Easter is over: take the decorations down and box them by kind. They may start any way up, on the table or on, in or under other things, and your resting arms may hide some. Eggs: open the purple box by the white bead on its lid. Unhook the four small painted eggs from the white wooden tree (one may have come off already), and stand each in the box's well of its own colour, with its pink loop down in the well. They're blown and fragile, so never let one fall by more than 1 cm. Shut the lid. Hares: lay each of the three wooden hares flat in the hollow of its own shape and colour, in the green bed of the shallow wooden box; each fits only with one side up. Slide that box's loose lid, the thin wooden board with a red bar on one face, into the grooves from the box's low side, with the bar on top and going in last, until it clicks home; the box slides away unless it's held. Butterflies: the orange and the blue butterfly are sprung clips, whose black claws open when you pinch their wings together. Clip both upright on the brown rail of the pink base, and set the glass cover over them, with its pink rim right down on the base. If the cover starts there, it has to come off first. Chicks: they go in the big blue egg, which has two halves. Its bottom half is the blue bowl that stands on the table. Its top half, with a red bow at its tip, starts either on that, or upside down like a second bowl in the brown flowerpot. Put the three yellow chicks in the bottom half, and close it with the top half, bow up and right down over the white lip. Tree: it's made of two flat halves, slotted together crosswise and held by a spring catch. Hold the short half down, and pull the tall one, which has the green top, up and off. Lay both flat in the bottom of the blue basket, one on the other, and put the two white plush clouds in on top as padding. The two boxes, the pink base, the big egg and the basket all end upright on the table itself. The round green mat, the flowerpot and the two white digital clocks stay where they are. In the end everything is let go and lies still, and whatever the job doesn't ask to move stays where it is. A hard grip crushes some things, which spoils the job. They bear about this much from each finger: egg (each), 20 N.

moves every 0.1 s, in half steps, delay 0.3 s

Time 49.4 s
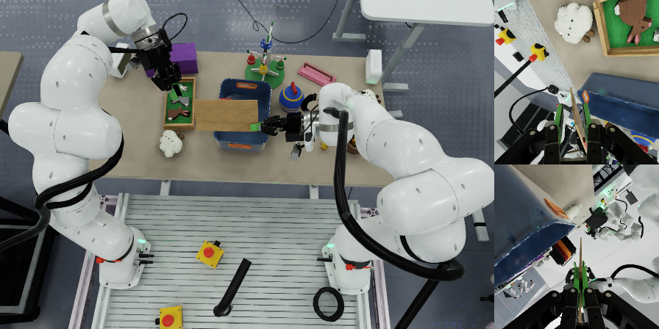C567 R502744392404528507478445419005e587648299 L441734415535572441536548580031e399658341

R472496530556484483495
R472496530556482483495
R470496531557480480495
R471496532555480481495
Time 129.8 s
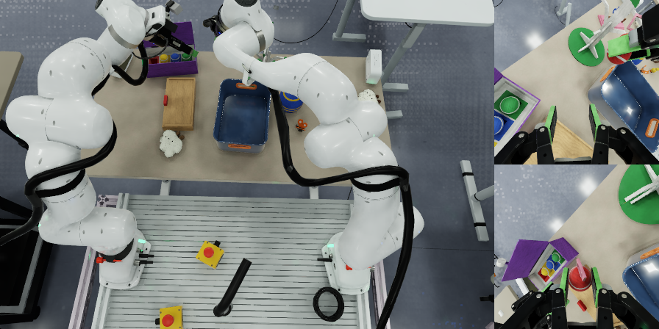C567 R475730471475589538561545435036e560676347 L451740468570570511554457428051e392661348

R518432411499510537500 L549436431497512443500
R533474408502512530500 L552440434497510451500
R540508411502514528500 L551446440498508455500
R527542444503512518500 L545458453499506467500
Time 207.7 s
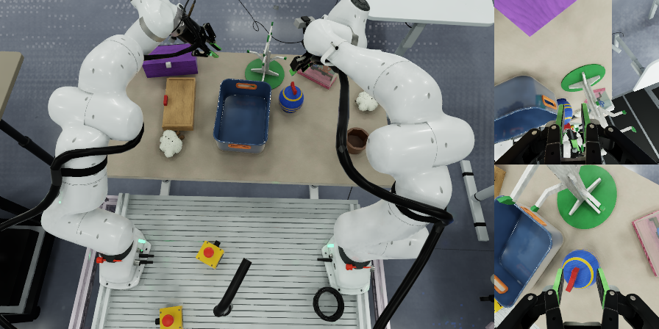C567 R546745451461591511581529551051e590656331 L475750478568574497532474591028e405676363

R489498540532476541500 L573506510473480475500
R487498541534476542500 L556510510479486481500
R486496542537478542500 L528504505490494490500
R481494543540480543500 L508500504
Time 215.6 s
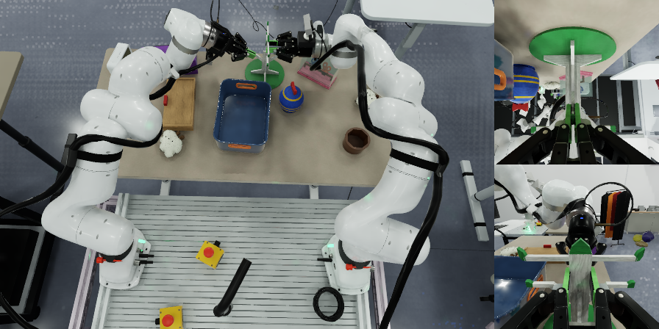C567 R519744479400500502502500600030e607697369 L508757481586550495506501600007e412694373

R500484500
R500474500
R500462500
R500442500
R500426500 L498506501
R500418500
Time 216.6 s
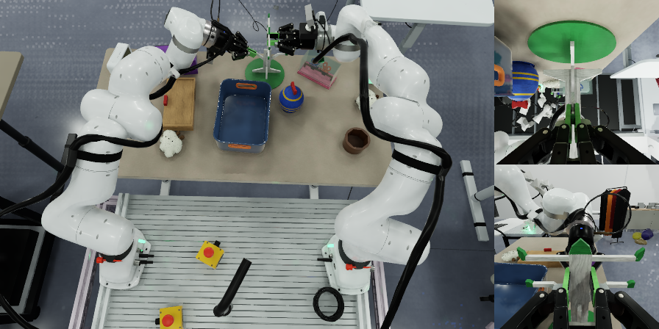C567 R519734479400503503503500600030e607692366 L509755481587549495506500600006e412694373

R507380503501500512490 L482542503500500507494
R511376502501500512490 L475550503499500508494
R513370501502500513490 L472560502500500510494
R514386502502498513490 L468570503499500513494
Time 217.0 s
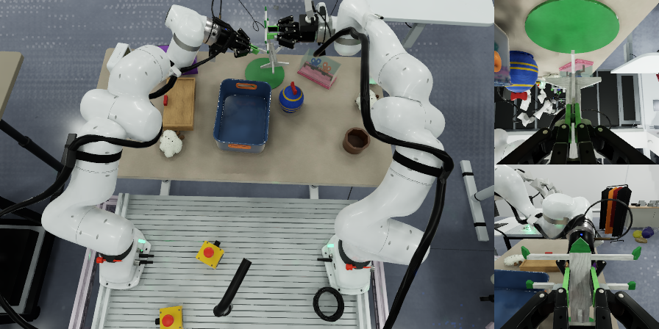C567 R518725479400506502502500600030e606687364 L512750480588547495506500600007e412693373

R510450498499498506474 L487536502
R489512498498498504483 L513480498
R491496501502500506492 L510488498
R500500500500500500500 L500500500
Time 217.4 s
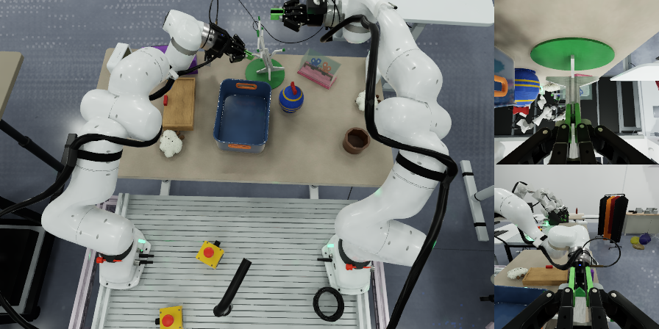C567 R520707479400502503503500600012e606683361 L507759481586551494506501600007e412695374

R500500500 L500500500
R498504501 L503498498
R500490503
R497494500
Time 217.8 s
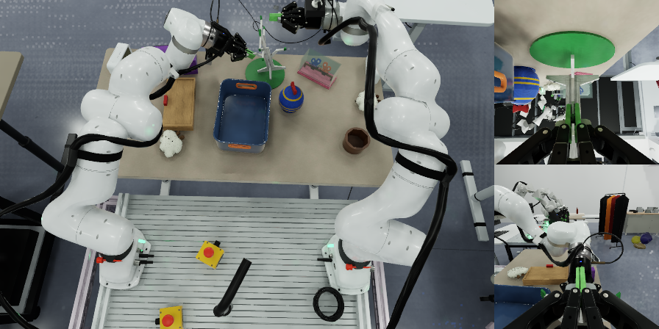C567 R519710479400502503503501600000e606684362 L508758481586551494506501600007e412694374

R497496500 L503496500
R497496500 L503496500
R497496500
R497496500
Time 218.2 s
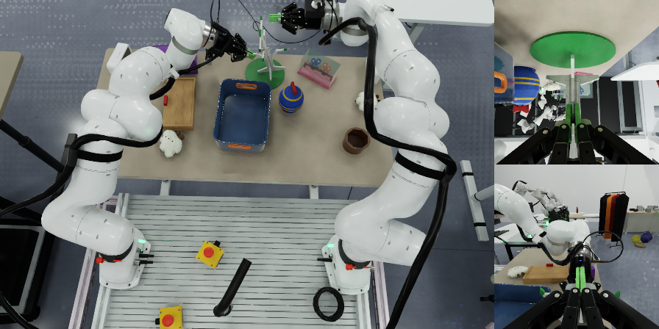C567 R520710480400502503503501600000e606684362 L508758481586551494506501600007e412694374

hold
hold
hold
hold
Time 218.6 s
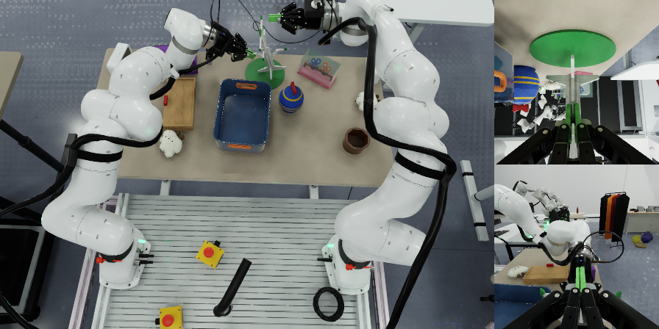C567 R519710480400502502502501600000e606685362 L508758481586551494506501600007e412694374

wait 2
R504526499501502492540
R509554499501504484540
R512584496502504472540
R514590495502504464538
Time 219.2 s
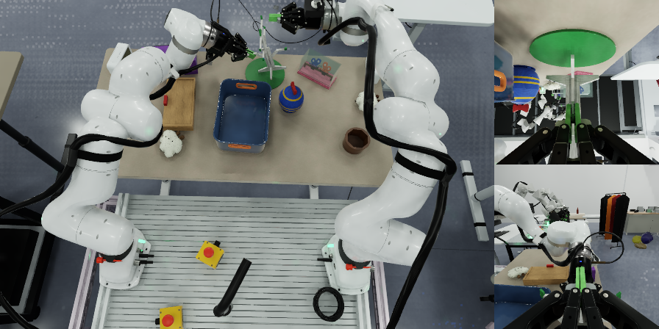C567 R519710480400502503503501600001e606684362 L508758481586551494506501600007e412694374

R512576496501504467529
R509560496500504476519
R508532497500502486510
R504510499
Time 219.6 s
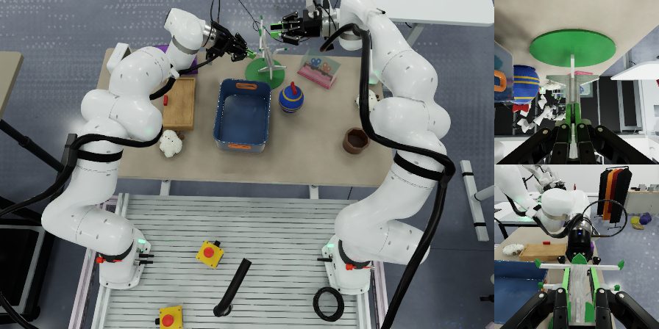C567 R522726479402521505505499600036e605683361 L508758481586551494506501600007e412694374

hold
hold
R502504499
hold
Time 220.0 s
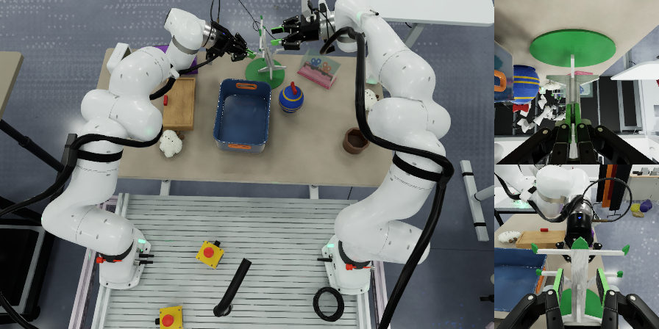C567 R523732479405529506506498600051e603681360 L508758481586551494506501600007e412694374

hold
hold
hold
hold
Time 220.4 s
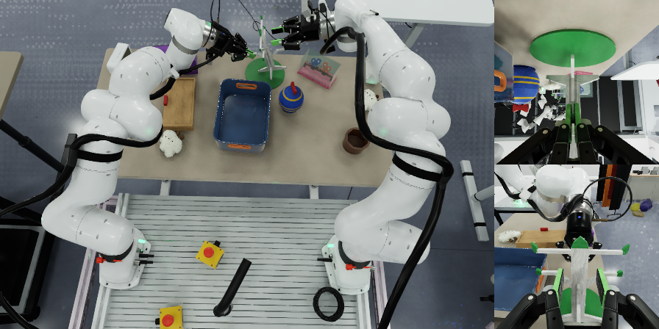C567 R523732479405530506506498600051e603681360 L508758481586551494506501600007e412694374

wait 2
R481508501498502501500
R462516502498502504500
R453518506
R461514508
R476504507
R477502506
R487502506
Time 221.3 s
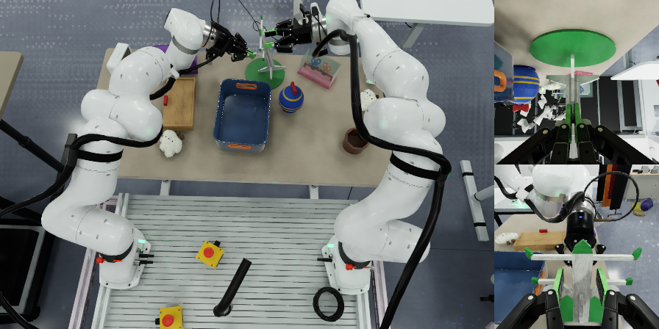C567 R516735479405529507507500600051e601682361 L508758481586551494506501600007e412694374

R495500506
R501498504
hold
hold
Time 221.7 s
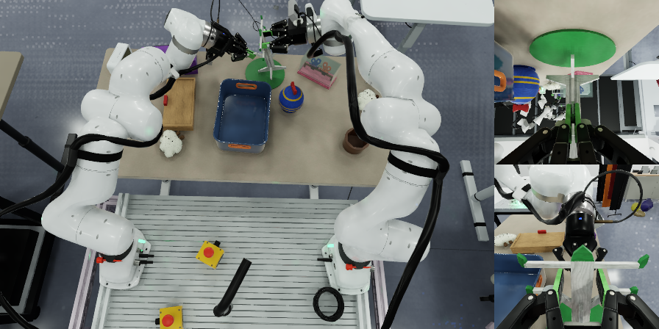C567 R512736479405529507507499600051e599684362 L508758481586551494506501600007e412694374

hold
hold
hold
hold
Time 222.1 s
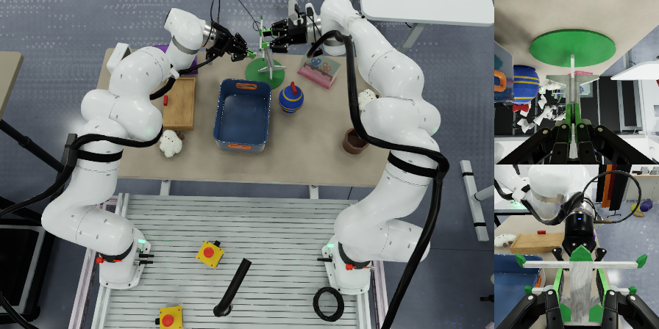C567 R512736480404529507507500600051e599684363 L508758481586551494506501600007e412694374

R500500500498500501460
R500500500498500501460
R500500500500500500460
R502498499500500500462
R502500499500500500469
R502500499500500500469
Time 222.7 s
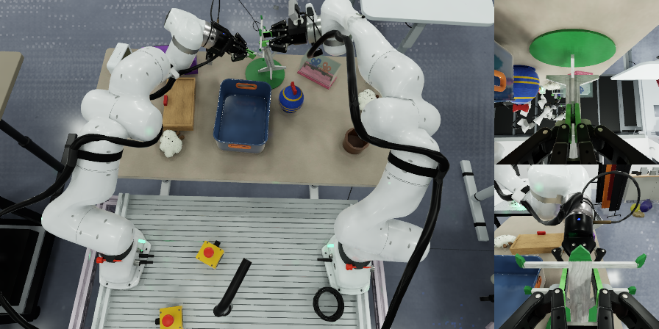C567 R512736480404528507507500600034e599684363 L508758481586551494506501600007e412694374

R499494498500500500469
R496488498
R494484499
R496486501
R496486501
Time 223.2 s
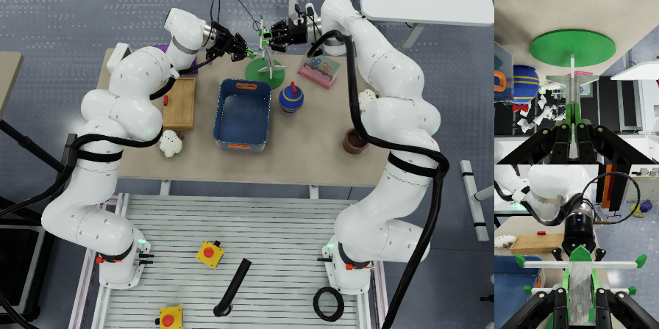C567 R512735480404528507507500600031e599684363 L508758481586551494506501600007e412694374

R496486501
R496486498
R497486500
R497492500
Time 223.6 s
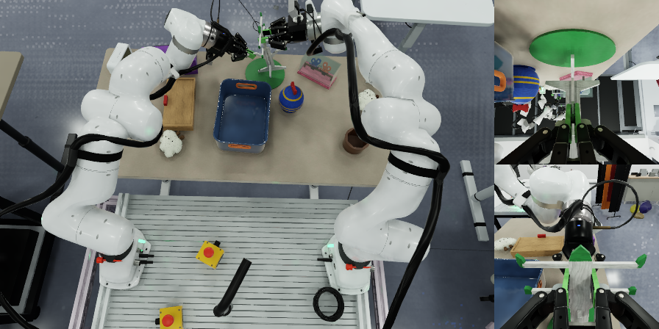C567 R511732480404528507507500600031e599683362 L508758481586551494506501600007e412694374

hold
hold
hold
R493480500
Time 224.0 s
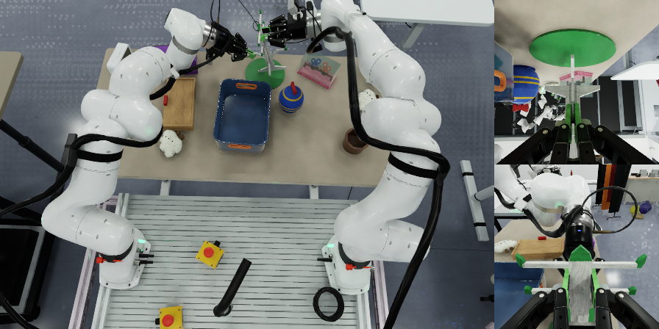C567 R511730480404528507507500600031e599682362 L508758481586551494506501600007e412694374

R486456500
R481436501
R481438501
R484442502
R482442503
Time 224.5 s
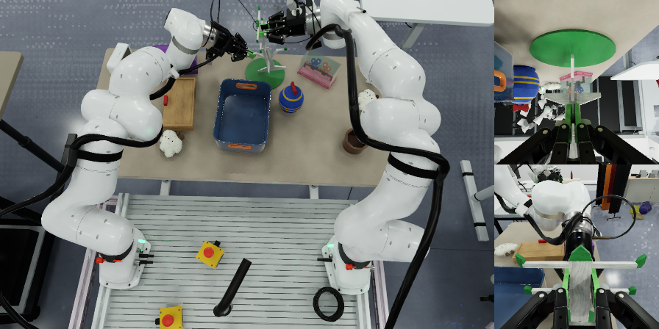C567 R509724480404528507507500600031e598681361 L508758481586551494506501600007e412694374

R481440501
R481440501
R483446490506496491490
R485448479514494485490
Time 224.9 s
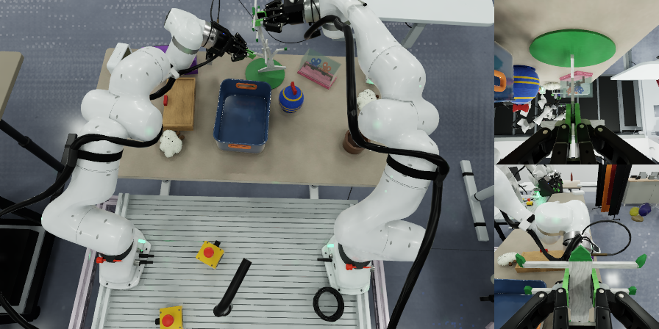C567 R505711480404528507507500600031e595680360 L508758481586551494506501600007e412694374

R485480444525490473490
R489512418535486463490
R490540406538480456490
R492540413538478456490
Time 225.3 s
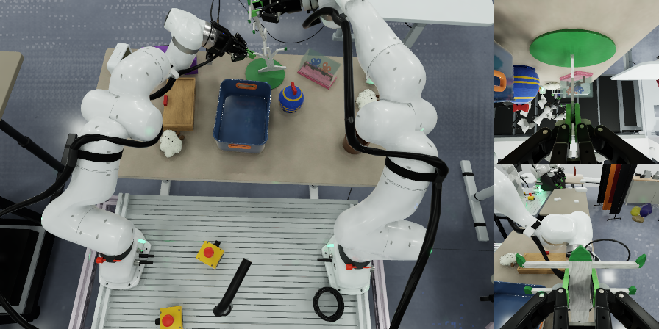C567 R501700477406535506503491600031e592676356 L508758481586551494506501600007e412694374

R496548425534474459490
R498550428534472459490
R498550431532468458490
R499548432530468459490
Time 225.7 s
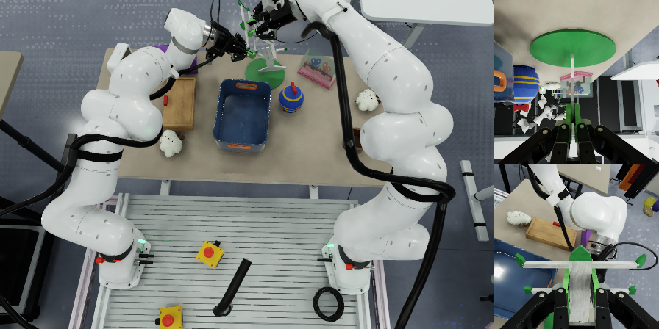C567 R499706458420560504480467592031e589663341 L508758481586551494506501600007e412694374

R498552435526464460490
R498556435524462458490
R497558436520460459490
R498558435517460459490
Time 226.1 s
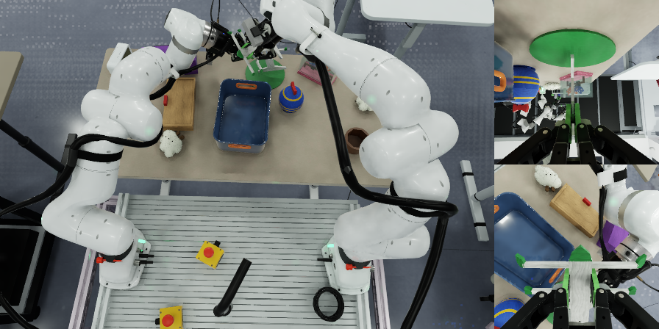C567 R498717443441581503447459574031e585657331 L508758481586551494506501600007e412694374

R501562436513458459490
R498568435511456460490
R498576435508456463490
R498582435505456462490
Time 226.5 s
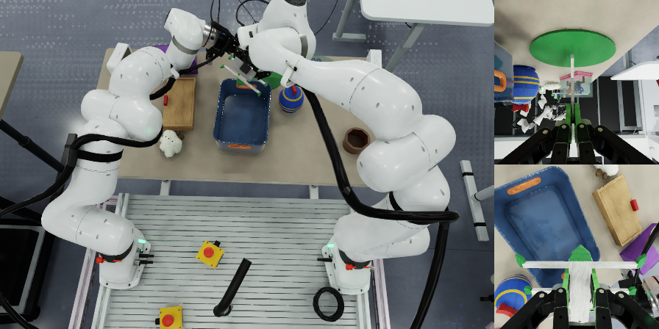C567 R497729429468595501417471547031e581654325 L508758481586551494506501600007e412694374

R497588441503468473490
R495592447501480484490
R500594461501492494490
R496592466
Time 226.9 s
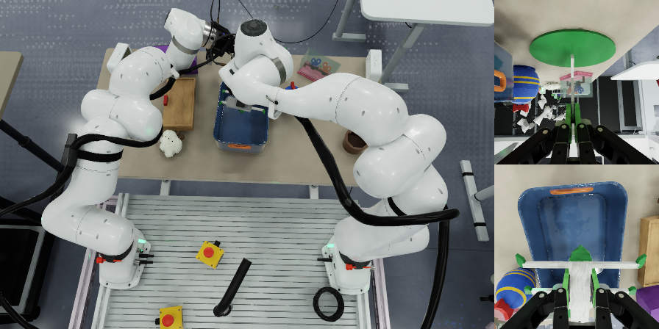C567 R497745414495600500401495516031e577655324 L508758481586551494506501600007e412694374

R495576482
R499562491
R500528500
R500508503
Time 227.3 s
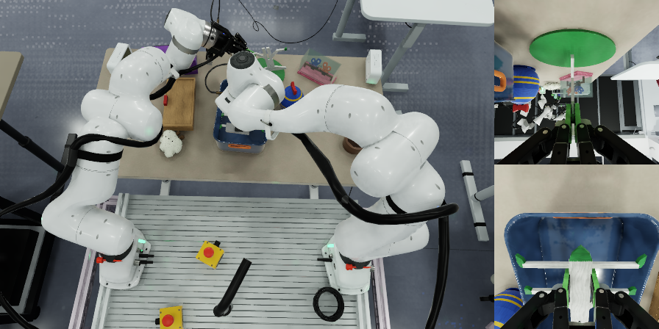C567 R496765405500600499401500510031e576656325 L508758481586551494506501600007e412694374

R500496503
hold
hold
hold
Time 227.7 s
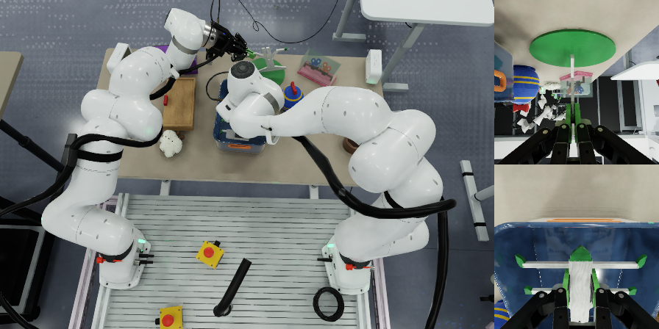C567 R496770405499600500401499510031e575657328 L508758481586551494506501600007e412694374

R498512501
R498526504503500500490
R496542505
R498548504
R497546502
R497544502
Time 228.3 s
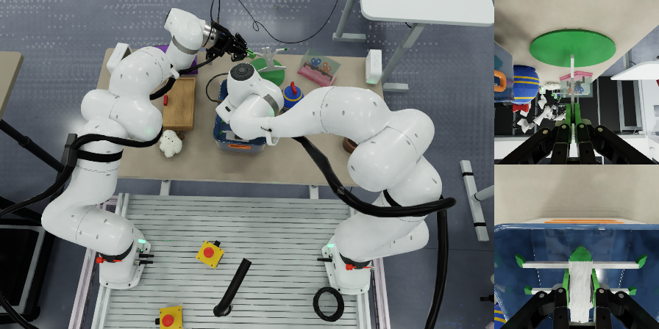C567 R496774405500600501401500510031e575657329 L508758481586551494506501600006e412694374

R497526502
R498508504
R500496503
hold
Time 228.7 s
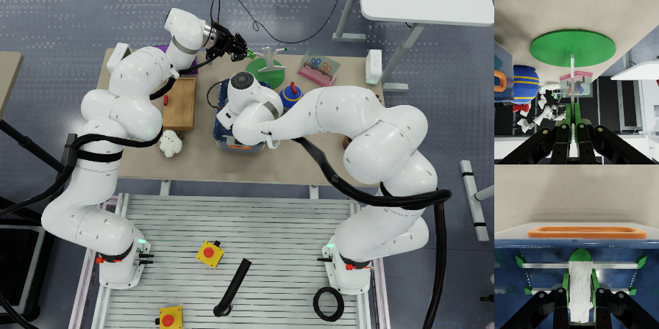C567 R496783405499600501401499510031e574660333 L508758481586551494506501600006e412694374

hold
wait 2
R498498501500500500521 L500472500
R498498501500500500521 L500444500
R500500500500500500521 L487416506
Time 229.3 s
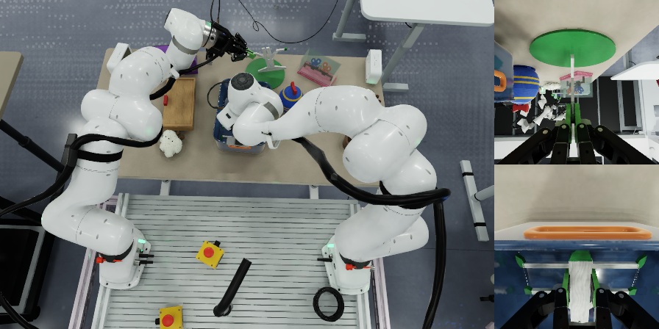C567 R496783405499600501401499510031e574660334 L508758481586551494506501600006e412694373

R500502497500500500514 L473412514
L454412518
L444410515
L434412507
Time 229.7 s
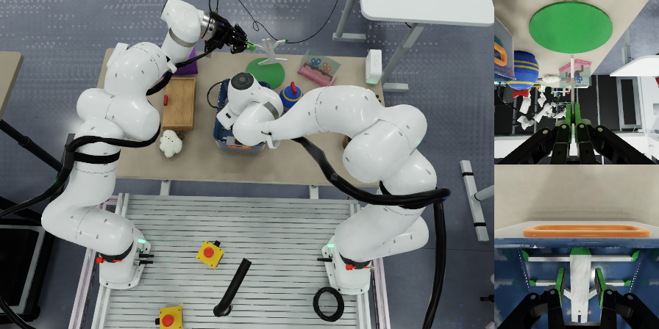C567 R496783405499600501401499510049e574660334 L507745482586550495506500600006e411690372

L431414502
L427420497500502503494
L425422494
L420428488518506505494
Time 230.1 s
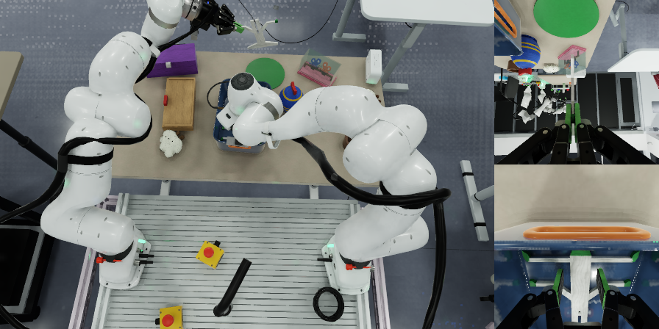C567 R496783405499600501401499510052e574660334 L494725485586550495506500600006e405686371

L417430483533510506494
L416436474543510509494
L414442472549510510494
L410452466552508508494
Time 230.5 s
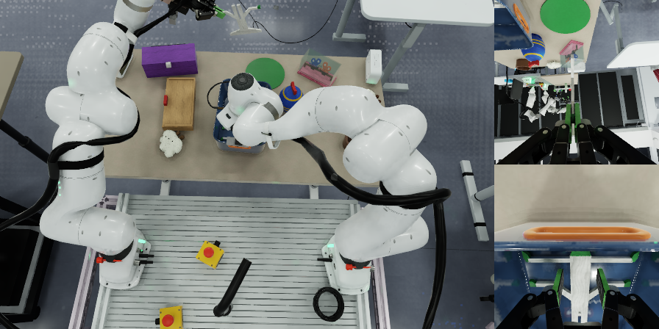C567 R496783405499600501401499510052e574660334 L478709484585553497509491599006e398678366

L410456458553508506494
L408464450553508506494
L410470446552508505494
L413482439548508503494
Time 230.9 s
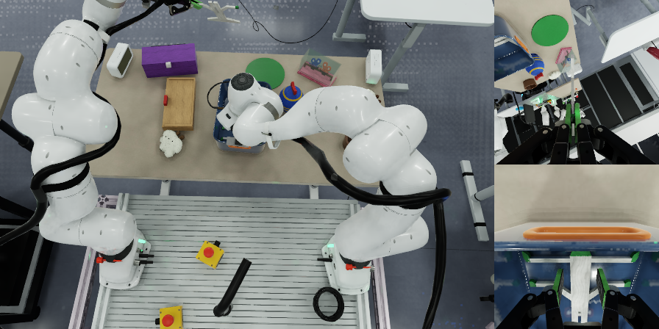C567 R496783405499600501401499510052e574660334 L459695478581557511519456588006e393663350

L414490431547508501494
L425504421540508498494
L430514415534508496494
L444530410527510496494
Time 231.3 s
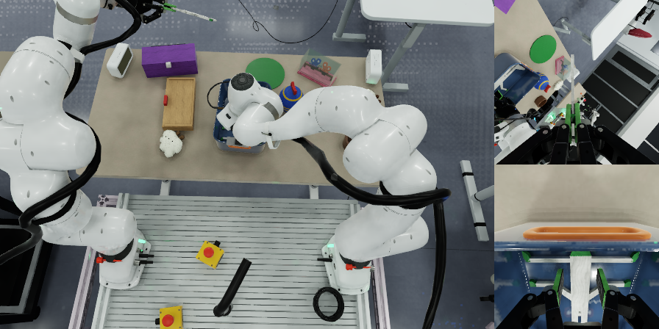C567 R496783405499600501401499510052e574660334 L440689466580553527527427563006e388652328

L453536406524512496494
R500474500 L472546405517510496494
R500448500 L483554407514508495494
R499424498 L502564413508504497494
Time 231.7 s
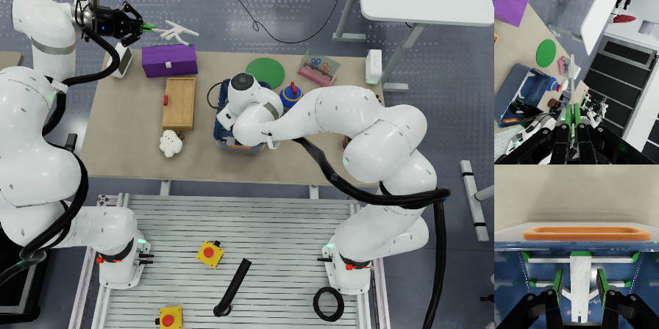C567 R496783405499600501401499510052e574660333 L426694448583545533530414542006e386648309

R499422498 L514568419
R488412511492506506500 L531572429
R481398521485512510500 L543572436
R466396539472520520500 L556576448
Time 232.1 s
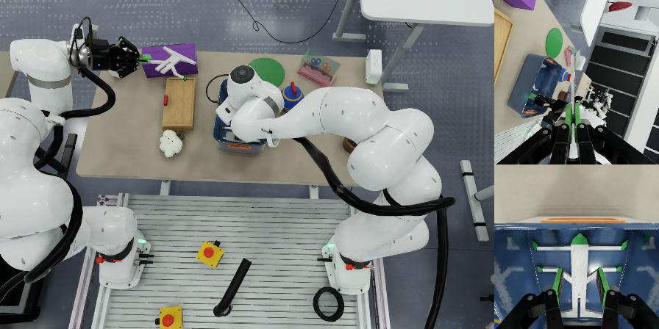C567 R495772406499600502401499511052e575657329 L424707429585541532530411534006e385649294

R456406548461526525500 L564574455
R446426562457526525500 L574570470
R443434565459526522500 L580566478
R443460545470518513500 L580554500
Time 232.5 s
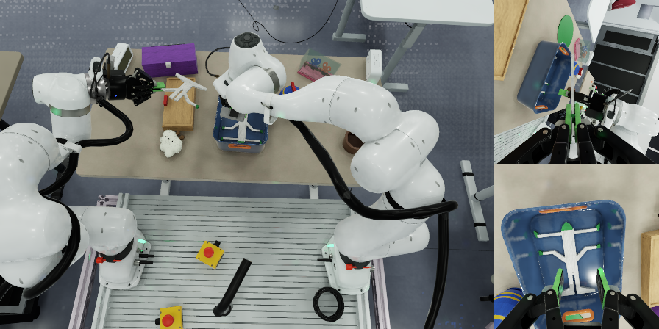C567 R491751411488599490403491524052e576658330 L433723415585541532530411534006e385651285

R450484530480512509500 L578544514
R471500511491506504500 L564528526
R491498504 L553520526
R503496498 L525508519
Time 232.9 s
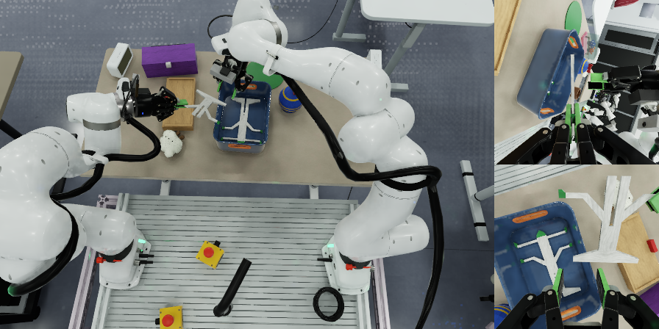C567 R480740423471591470411486543052e575670348 L450737411585541532530411534006e386650288

L510500510
L500494503
L500494503
L500496503
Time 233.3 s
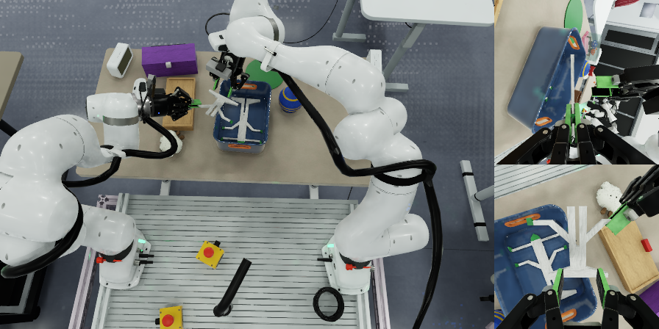C567 R478740424470590468412486545052e573673351 L458741414585541532530411534006e388648297

L500494503
L501496502
hold
hold
